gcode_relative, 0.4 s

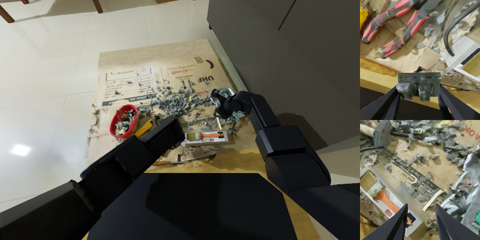R 617 -161 142, 27 32 -91, 76 -65 0, 42. L 460 63 86, -16 -10 -98, 54 -84 0, 53. Base. Camera 220 26 745, 50 1 -86, 0 -100 -1

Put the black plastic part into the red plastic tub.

T1 G91 G1 X0.0 Y0.0 Z0.0 A0.0 B0.0 C0.0 S41.9
T2 G91 G1 X10.6 Y28.0 Z8.4 A0.9 B-1.2 C-14.0 S30.3
